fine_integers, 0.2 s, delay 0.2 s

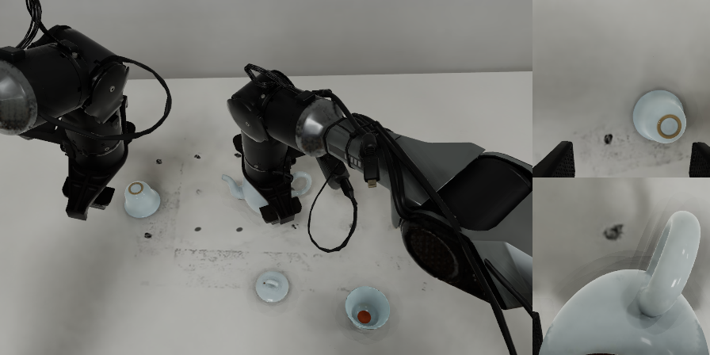R 413 8 40, 16 1 -99, -93 -33 -15, 93. L 372 220 132, 15 21 -97, 98 -17 11, 63. Camera 9 5 636, 58 1 -81, -1 -100 -2
41312,791,3983,-24793,17557,-1895,9305,37244,22016,13186,-23210,-19790,-3914,6330

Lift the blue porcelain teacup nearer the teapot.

41613,620,4183,-24717,17627,-1971,9434,37226,22029,13168,-23226,-19763,-3885,6422
